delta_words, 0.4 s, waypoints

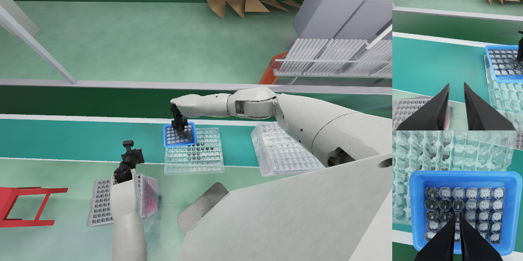R -103 833 399, 6 94 -34, -99 0 -16, 8. L -337 757 253, -10 65 76, 99 0 13, 29. Base. Head -38 63. Camera 900, -1 89 45, 100 1 0

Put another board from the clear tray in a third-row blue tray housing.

R down 3 tipaway 0 close 8 L right 0 open 2 B500500500 E500500
